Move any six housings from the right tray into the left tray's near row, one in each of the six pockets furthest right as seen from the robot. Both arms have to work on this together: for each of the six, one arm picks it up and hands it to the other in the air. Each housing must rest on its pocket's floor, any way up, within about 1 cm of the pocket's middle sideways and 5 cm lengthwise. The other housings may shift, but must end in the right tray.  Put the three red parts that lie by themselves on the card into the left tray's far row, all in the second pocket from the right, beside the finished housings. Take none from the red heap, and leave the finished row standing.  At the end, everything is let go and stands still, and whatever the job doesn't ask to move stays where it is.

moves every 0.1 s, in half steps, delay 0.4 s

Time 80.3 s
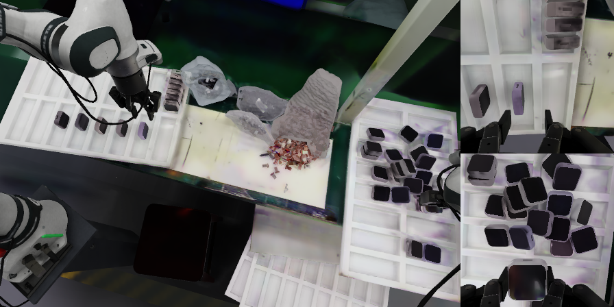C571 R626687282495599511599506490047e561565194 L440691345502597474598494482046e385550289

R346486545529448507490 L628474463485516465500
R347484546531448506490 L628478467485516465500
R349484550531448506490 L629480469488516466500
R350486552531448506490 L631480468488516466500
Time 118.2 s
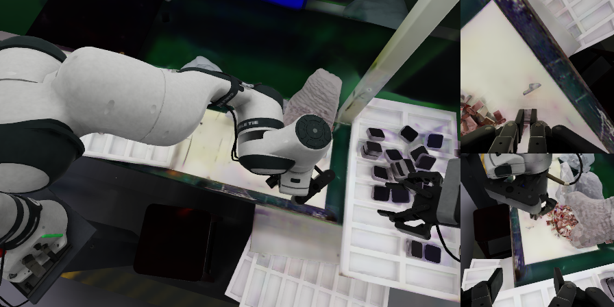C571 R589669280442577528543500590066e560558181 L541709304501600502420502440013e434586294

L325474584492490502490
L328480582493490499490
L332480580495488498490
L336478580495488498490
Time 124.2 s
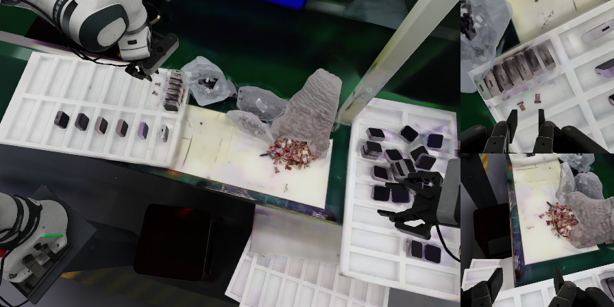C571 R589669280442577528543500590066e560558181 L445689378499600501441500419030e388554300

L641518403497528499500
L642520409498530501500
L643520411498530501500
L646520412498530501500
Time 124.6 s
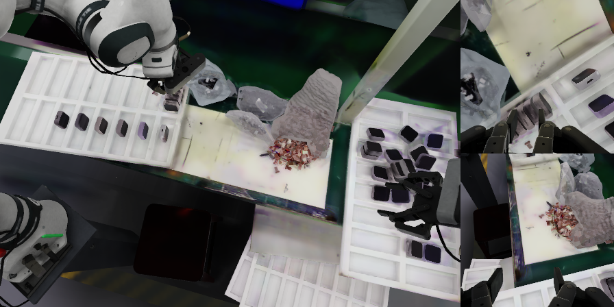C571 R589669280442577528543500590066e560558181 L465686362500600501430501429030e391554295

L647520411498528501500
L647520411499528503500
L649522410499530503500
L652522411499530503500
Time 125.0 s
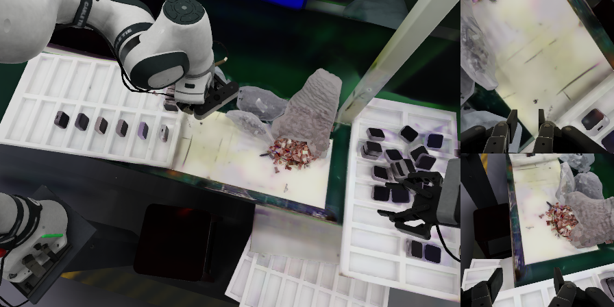C571 R589669280442577528543500590066e560558181 L486688346501600501419501441030e399557296

L654524410498530501500
L654524410498530501500
L641538419498526501500
L626552430499524503500
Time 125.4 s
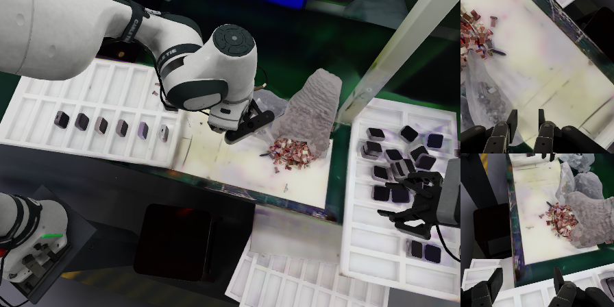C571 R589669280442577528543500590066e560558181 L507689332501600501411501454030e409563298

L595570452499516503500
L569584468498512501500
L542586486498506501500
L526582497
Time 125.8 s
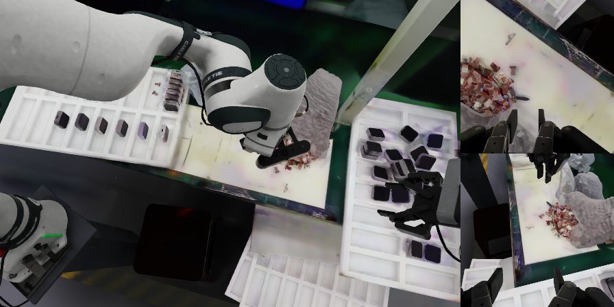C571 R589669280442577528543500590066e560558181 L527692318501600500405501468030e420572298

L520556503
L519530501
L518512499504502495500
L517502497505504497500
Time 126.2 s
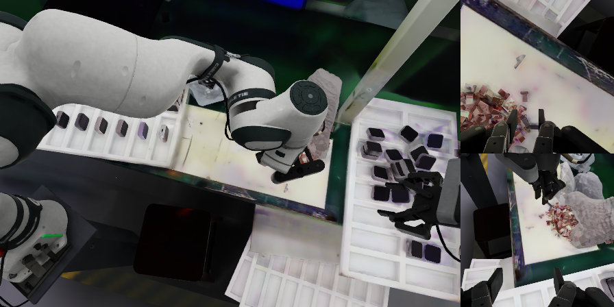C571 R589669280442577528543500590066e560558181 L535703312499600499404499473030e429582299

L514500497505504497500
L511502496
L507504496
L503504498
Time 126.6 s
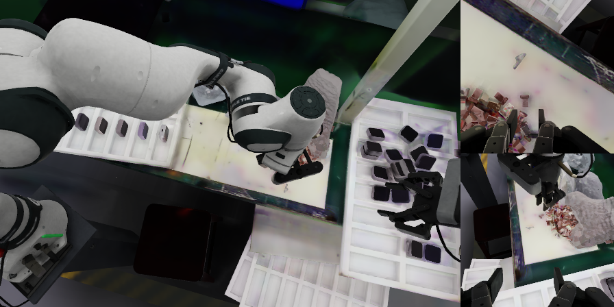C571 R589669280442577528543500590066e560558181 L536708313499600498404498473030e431586300

hold
hold
hold
hold
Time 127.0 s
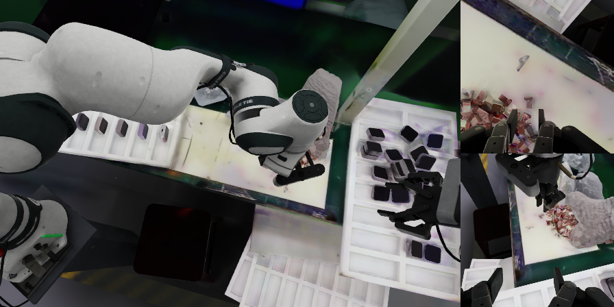C571 R589669280442577528543500590066e560558181 L538708312500600500403500474030e432586299

hold
hold
L501516486497498499500
L504530475497496499500
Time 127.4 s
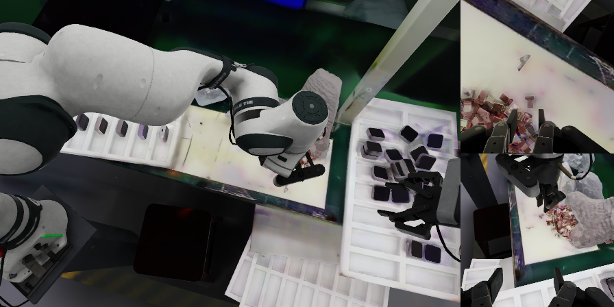C571 R589669280442577528543500590066e560558181 L538708313500600501403500474030e432586299

L505540472
L505544472
L504538482
L503530494
L503520501
L505512504
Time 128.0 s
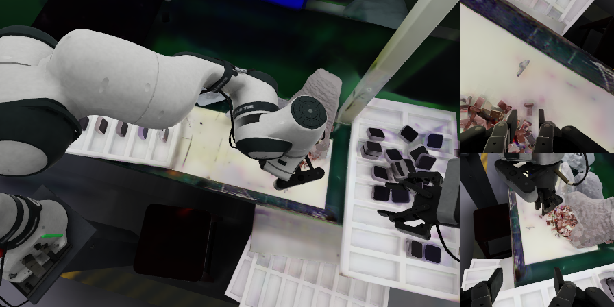C571 R589669280442577528543500590066e560558181 L538711310500600500404500474030e433588299

L505508504
L506508503
L505504502
L505504502
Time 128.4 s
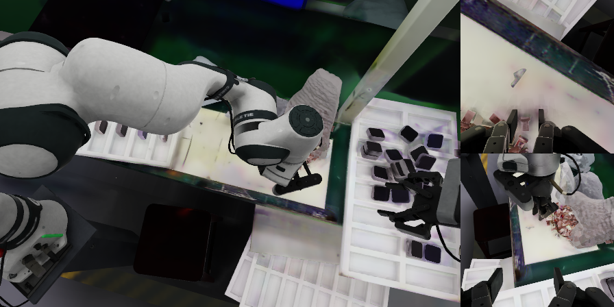C571 R589669280442577528543500590066e560558181 L538716308500600499404500473030e435590299

L506502503
L506500503
L506500503
L506500503
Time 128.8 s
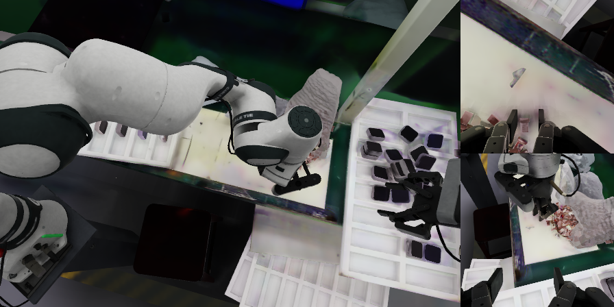C571 R589669280442577528543500590066e560558181 L538717308500600499404500473030e435590299

L505500502
hold
hold
hold
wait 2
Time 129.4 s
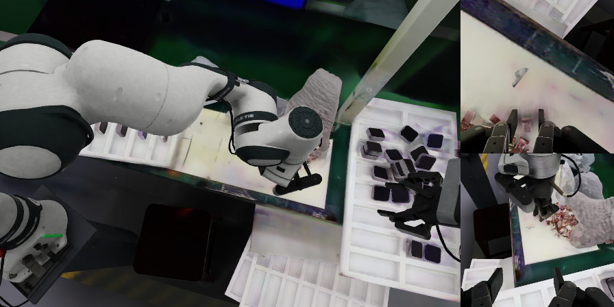C571 R589669280442577528543500590066e560558181 L539717309500600499404500473030e435591299

hold
L497502499501498502470
L497502499501498502470
L497504499501500502473
L497504499501500502483
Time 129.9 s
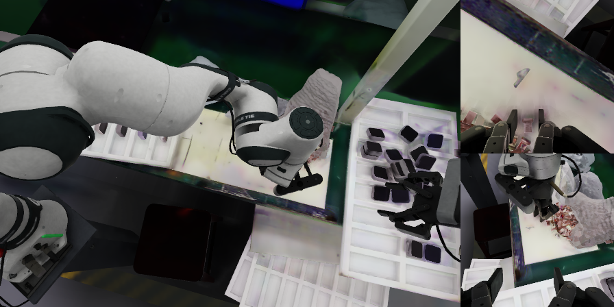C571 R589669280442577528543500590066e560558181 L539717309501600500404500473030e436591298

L497504499500500500487
L497504499500500500487
L497478499500500500487
L497454499
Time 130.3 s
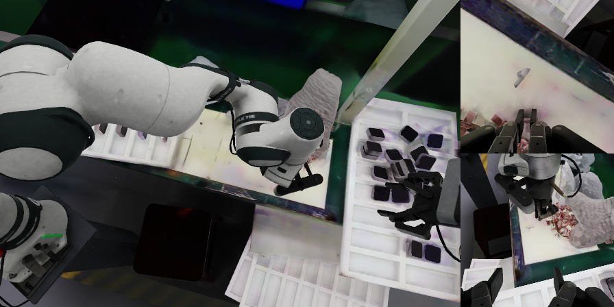C571 R589669280442577528543500590066e560558181 L539717309500600500404500472013e436591298

L494410501
L488370502
L457352517498492501490
L426352527497486502490
L377392550495478503490
L338432567495472503490
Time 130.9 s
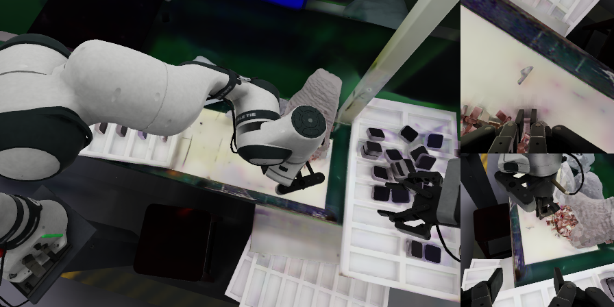C571 R589669280442577528543500590066e560558181 L540714310501600501404501472013e435589298

L313464575494468501490
L305480574495466498490
L305486574496464497490
L308484570498464497490
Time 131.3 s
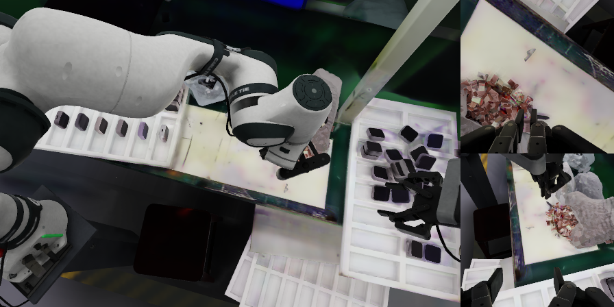C571 R589669280442577528543500590066e560558181 L535695317501600502406501465013e427578297

L312480570498464497490
L316478568500464496490
L317478570500466496490
L320480571500468496490
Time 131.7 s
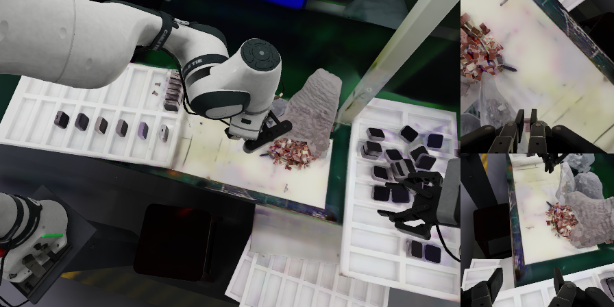C571 R589669280442577528543500590066e560558181 L511694332498600500413499450013e414567299

L322480572500468496490
L327482571502468495490
L329482570501468493490
L332484568501468493490
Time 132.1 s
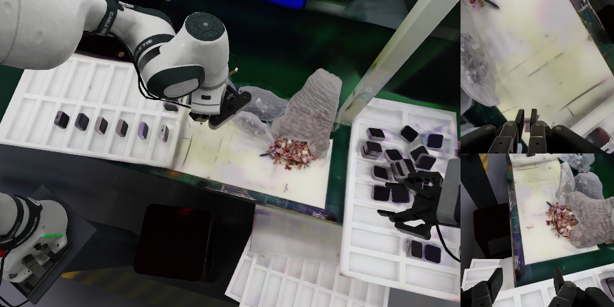C571 R589669280442577528543500590066e560558181 L486693346498600500425498434013e402559298

L340488566501478493490
L348492564502488495490
L391522538502496495490
L433548515
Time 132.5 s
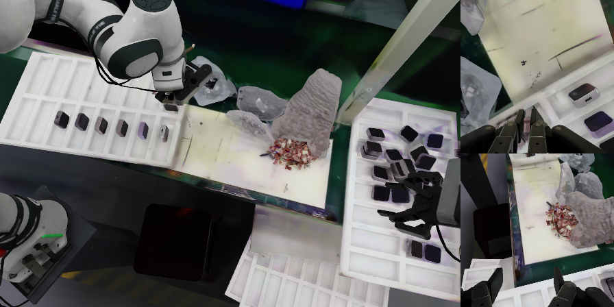C571 R589669280442577528543500590066e560558181 L461692361497600500438498422013e392555297

L475564491499502494490
L499572482500504496490
L503566485
L503558489
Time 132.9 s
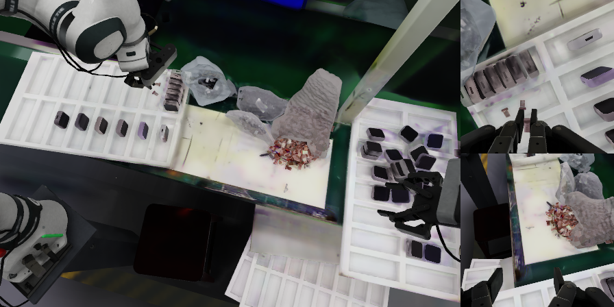C571 R589669280442577528543500590066e560558181 L440693372498600500445499417013e387553298

L500548491
L499542494
L500540496
L498538497
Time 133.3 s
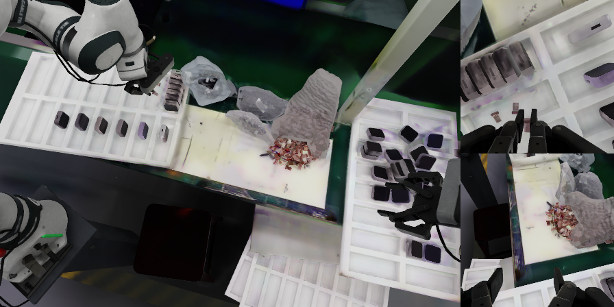C571 R589669280442577528543500590066e560558181 L438702372499600499445499417013e389556302

L498528497
L497516499
L497506499
L500498500
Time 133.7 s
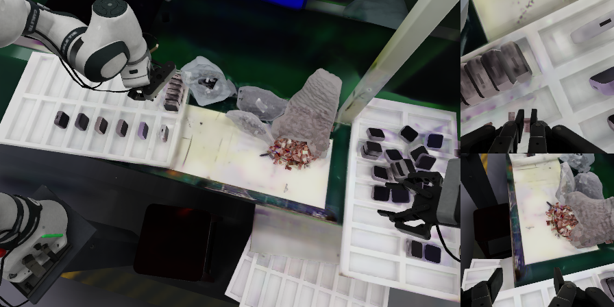C571 R589669280442577528543500590066e560558181 L439709371499600499444499417013e391558306

hold
hold
hold
L496498497
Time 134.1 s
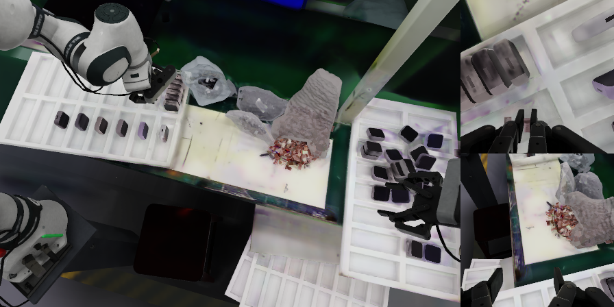C571 R589669280442577528543500590066e560558181 L438712371499600499444498417013e392560308

L495498496
L495498496
L495498496
L495498496
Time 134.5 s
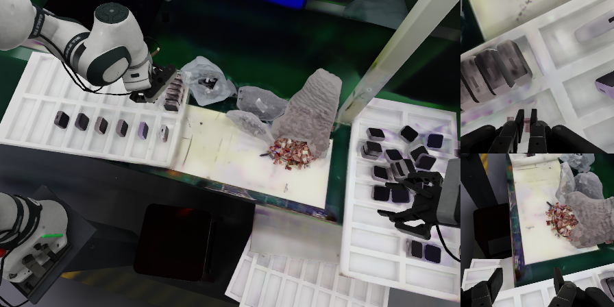C571 R589669280442577528543500590066e560558181 L439712371500600500444500417013e392560308

L498496497
L498496497
L499496498
L500496500
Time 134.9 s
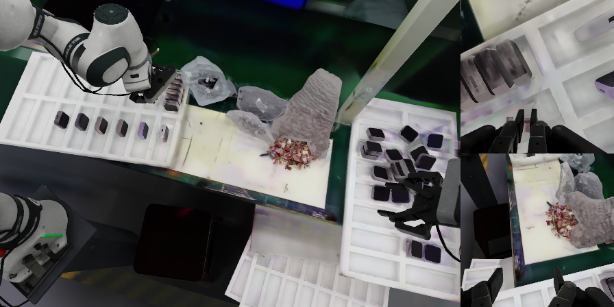C571 R589669280442577528543500590066e560558181 L439712371500600500444500417013e392560308

hold
hold
hold
hold
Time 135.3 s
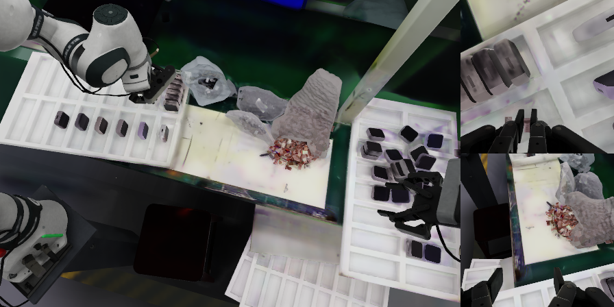C571 R589669280442577528543500590066e560558181 L438712371500600500444500417013e392559308

hold
L499508498
L500514500
L500514500500500500517
L501512502499500498517
L502512503499500498517
L502510503499500498508
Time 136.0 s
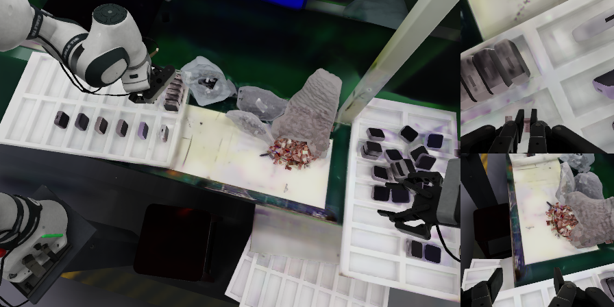C571 R589669280442577528543500590066e560558181 L438712370500600500444500417013e392559308

L503490505
L503468505
L503430505
L502396503
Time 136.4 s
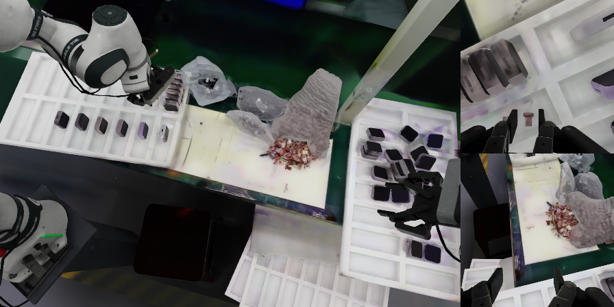C571 R589669280442577528543500590066e560558181 L438712370500600500444500417030e392559307

L501370497
L501356493
L500372491
L500394491
